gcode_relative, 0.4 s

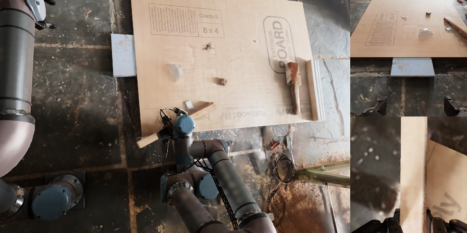R 266 -177 49, 2 -3 -100, 90 44 0, 40. L 672 300 312, 3 -61 -79, -100 -5 0, 88. Camera 181 101 1122, 14 -29 -95, -5 -96 28

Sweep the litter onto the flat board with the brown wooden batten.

T1 G91 G1 X21.2 Y9.7 Z0.3 A-0.2 B0.0 C3.8 S0.0
